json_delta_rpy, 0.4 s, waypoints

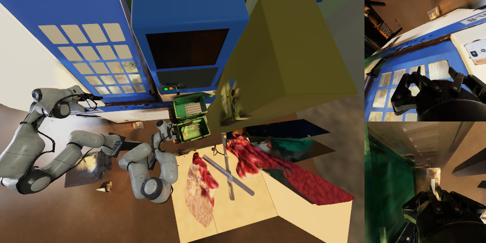R 249 -409 18, -13 -34 -93, -49 84 -23, 22. L 348 274 373, 46 0 -89, -2 100 -1, 88. Camera 173 -532 1161, 23 7 -97, 30 -95 0

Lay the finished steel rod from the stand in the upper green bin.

{"right": {"position": {"x": 0.5, "y": -0.2, "z": 0.1}, "grip": 0.16}}
